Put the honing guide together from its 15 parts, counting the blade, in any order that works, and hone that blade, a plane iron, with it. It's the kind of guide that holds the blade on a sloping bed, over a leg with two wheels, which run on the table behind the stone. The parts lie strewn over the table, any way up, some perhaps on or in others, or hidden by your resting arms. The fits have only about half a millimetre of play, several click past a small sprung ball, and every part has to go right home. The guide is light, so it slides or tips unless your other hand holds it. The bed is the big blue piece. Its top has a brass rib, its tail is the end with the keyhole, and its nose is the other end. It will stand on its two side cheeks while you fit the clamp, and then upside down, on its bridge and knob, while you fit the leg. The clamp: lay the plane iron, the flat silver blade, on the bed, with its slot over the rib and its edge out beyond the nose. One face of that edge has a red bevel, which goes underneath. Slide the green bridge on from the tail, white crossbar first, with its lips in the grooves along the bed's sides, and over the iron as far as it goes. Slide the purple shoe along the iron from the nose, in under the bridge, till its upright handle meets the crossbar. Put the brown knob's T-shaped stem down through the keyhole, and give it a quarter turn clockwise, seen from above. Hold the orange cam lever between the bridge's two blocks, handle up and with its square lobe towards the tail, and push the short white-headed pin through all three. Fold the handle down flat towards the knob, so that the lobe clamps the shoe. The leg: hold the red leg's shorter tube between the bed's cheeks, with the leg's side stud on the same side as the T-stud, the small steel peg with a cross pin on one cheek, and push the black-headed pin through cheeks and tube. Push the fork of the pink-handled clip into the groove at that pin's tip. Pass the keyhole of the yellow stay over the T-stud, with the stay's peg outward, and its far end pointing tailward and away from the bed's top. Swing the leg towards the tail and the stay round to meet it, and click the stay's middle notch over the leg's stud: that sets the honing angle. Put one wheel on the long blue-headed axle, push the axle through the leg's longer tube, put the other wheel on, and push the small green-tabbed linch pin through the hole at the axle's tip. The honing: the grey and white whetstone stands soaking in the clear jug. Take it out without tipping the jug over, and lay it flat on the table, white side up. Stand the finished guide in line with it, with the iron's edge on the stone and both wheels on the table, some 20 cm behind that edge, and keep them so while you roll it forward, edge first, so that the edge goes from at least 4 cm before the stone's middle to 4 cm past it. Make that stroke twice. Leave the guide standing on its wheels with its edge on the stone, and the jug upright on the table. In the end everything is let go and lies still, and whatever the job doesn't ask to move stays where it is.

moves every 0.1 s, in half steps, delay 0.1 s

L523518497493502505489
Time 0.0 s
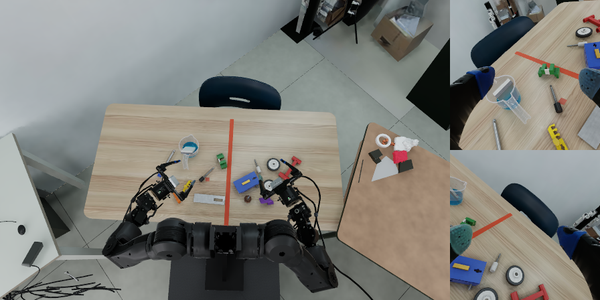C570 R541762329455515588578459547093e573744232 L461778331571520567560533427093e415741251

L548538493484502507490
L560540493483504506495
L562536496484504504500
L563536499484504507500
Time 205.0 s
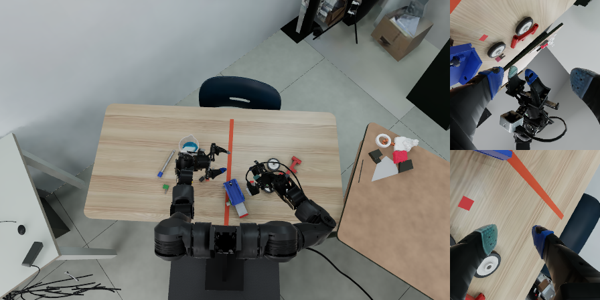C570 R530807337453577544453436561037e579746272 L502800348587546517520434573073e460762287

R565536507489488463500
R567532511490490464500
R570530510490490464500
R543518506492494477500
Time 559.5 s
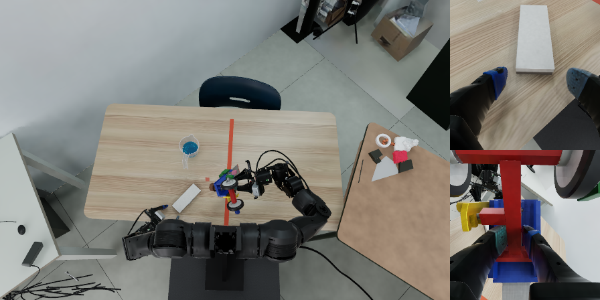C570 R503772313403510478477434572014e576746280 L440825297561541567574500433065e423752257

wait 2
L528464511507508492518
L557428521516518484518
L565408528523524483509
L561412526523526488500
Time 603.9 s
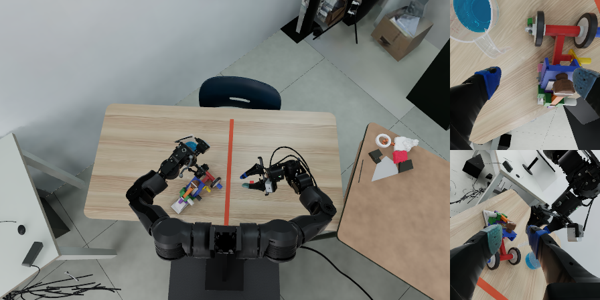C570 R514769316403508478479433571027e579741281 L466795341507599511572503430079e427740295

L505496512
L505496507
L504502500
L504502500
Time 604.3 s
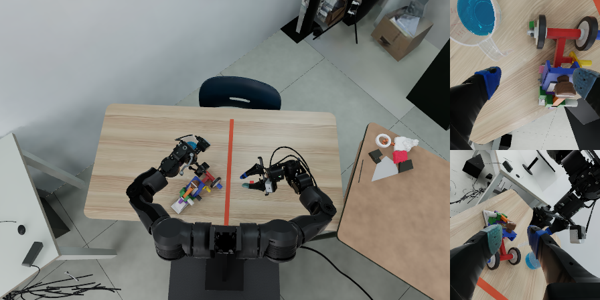C570 R514769316403508478479433571027e579741281 L466794343507599511572503430079e428738297

hold
hold
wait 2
R497500501500502500500e501500498
R494502506500504500500e499502497
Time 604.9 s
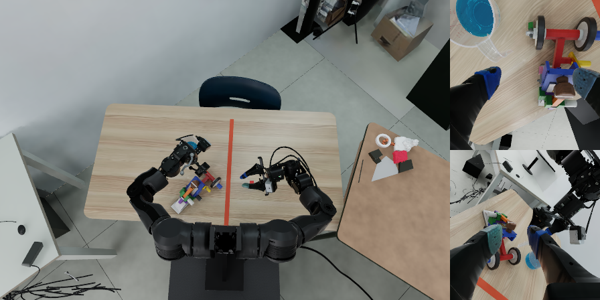C570 R514769316403508478479433571027e579742281 L467794343507599511571503430079e428738297

R489504512500508500500e498504499
R482506520500514500500e497508498
R474508524499518502500e493512496
R471508530498522503500e490516497
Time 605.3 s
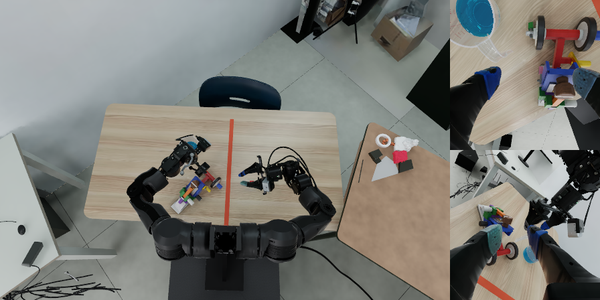C570 R512771319401510486483434573027e579742281 L467794343507599511571503430079e428738297

R469512533496526502500e489518496
R469514538495528501500e489518496
R470516540492530502500e487520495
R471518543490534501500e485522494
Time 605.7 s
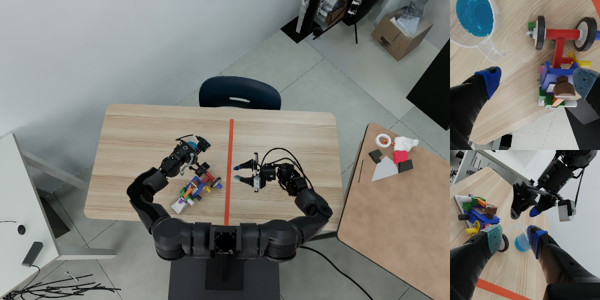C570 R506774327401509505498436577027e577746280 L467794343507599511571503430079e428738297

R473522542486536501500e483524490
R477526540481536501500e481526489
R482530540478538499500e481526489
R486536536475538499500e480524486
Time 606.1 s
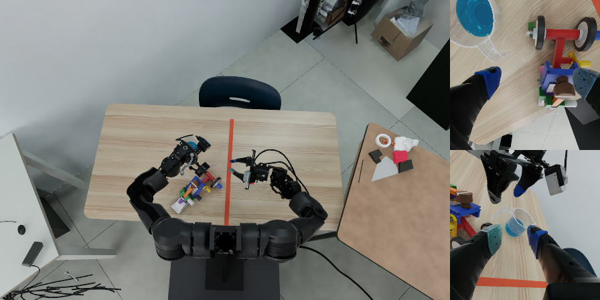C570 R502779337406513530518444581027e574750278 L467794343507599511571503430079e428738297

R489540528470536499500e480524486
R492548521467536497500e479524484
R495552513464534498500e478524483
R495556501460532498500e479524481
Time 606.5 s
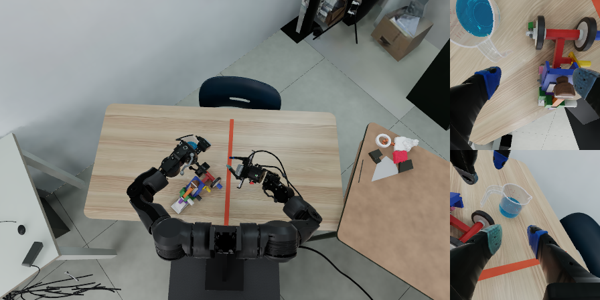C570 R501788343417525550539461583027e570754276 L467794343507599511571503430079e428738297

R495560493456530496500e479522481
R495558481456526496500e477520480
R494558471456522496500e478520478
R493556464455520497500e480518479
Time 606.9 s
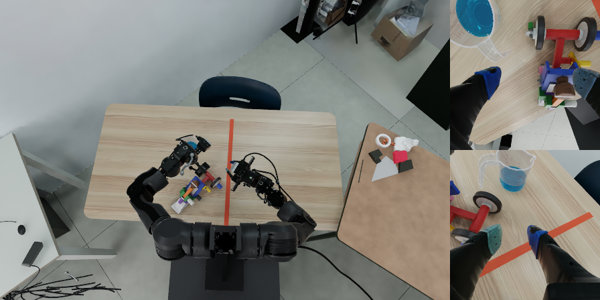C570 R501801341430545556555484582027e566758272 L467794343507599511571503430079e428738297

R490552457457518498500e481516480
R490546453459514499500e481514480
R488540449461510500500e483512481
R489532450463508500500e485510482
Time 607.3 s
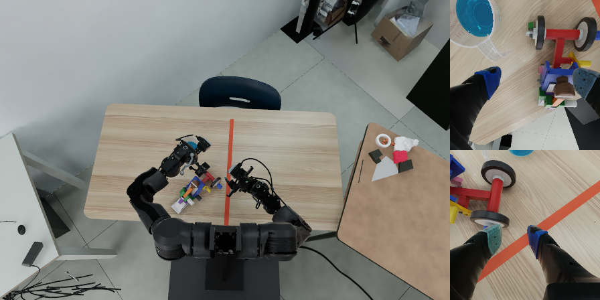C570 R500812333438563547564507576027e562761268 L467794343507599511571503430079e428738297

R487526454468506500500e486510485
R489520459472504500500e487508486
R490514464478502501500e490506490
R492508474486502501500e493504492
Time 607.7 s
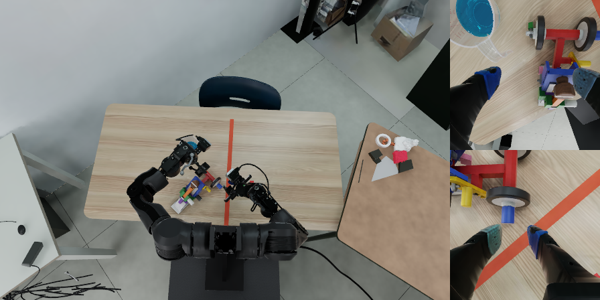C570 R499817324440572534567522571027e560763266 L467794343507599511571503430079e428738297

R494506483490502501500e496502495
R495502493e497502498
hold
hold
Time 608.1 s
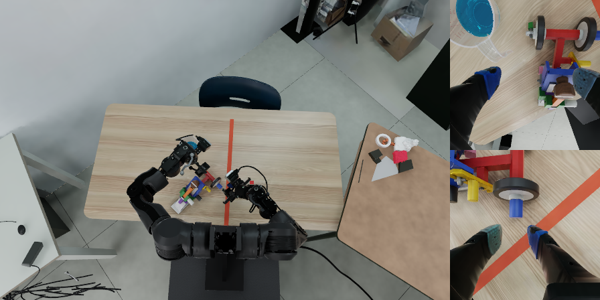C570 R498818321440574531567526569027e559763265 L467794343507599511571503430079e428738297

hold
hold
R498500499500500500509
R497498498500500500509
R497498498500500500505
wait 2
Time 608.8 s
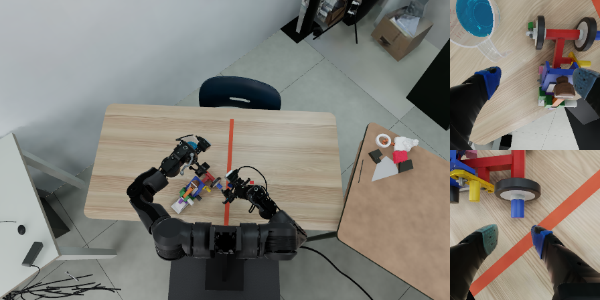C570 R497818321440574531568527569035e559763265 L467794343507599511571503430079e428738297

hold
R496504502500500500505
R494510503500500500505
R492512507
R492512507
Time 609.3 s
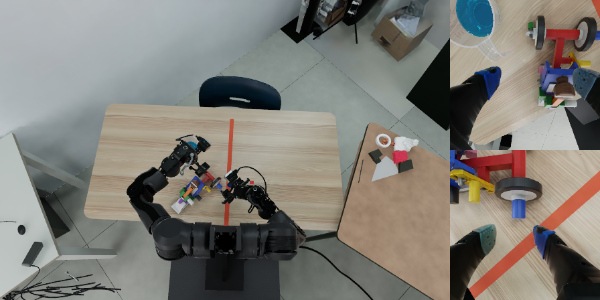C570 R497819321440574530568528568040e558764265 L467794343507599511571503430079e428738297

R489510507
R489510507
R489508507
R491508508
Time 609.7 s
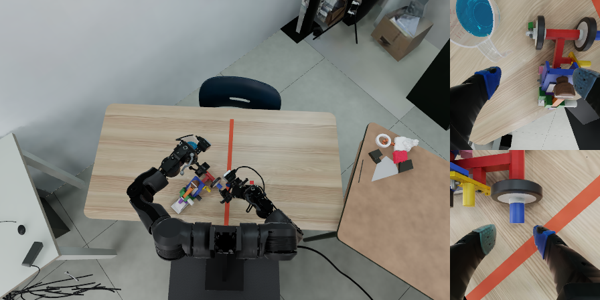C570 R495821322440574530568528568040e556765266 L467794343507599511571503430079e428738297

R489510507
R489510507
R489510507
R489510507
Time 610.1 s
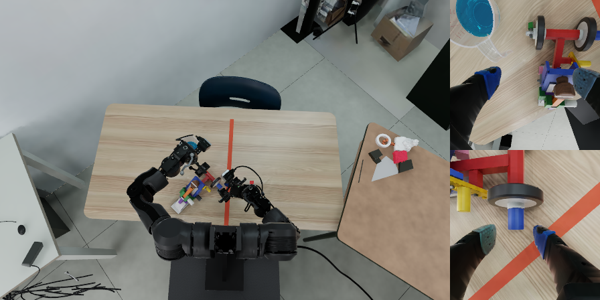C570 R493823323440574531568528568040e554765268 L467794343507599511571503430079e428738297

R489510507
R489510507
R489510507
R492506507
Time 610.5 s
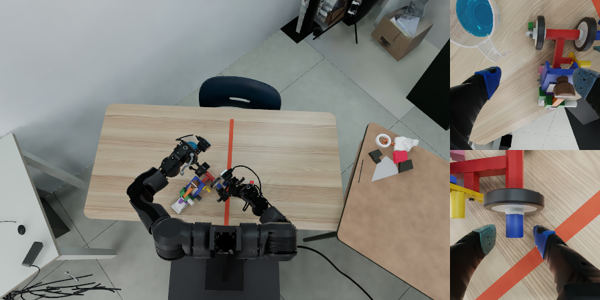C570 R491826324440574531568527568040e551765269 L467794343507599511571503430079e428738297

R495502504
hold
hold
hold
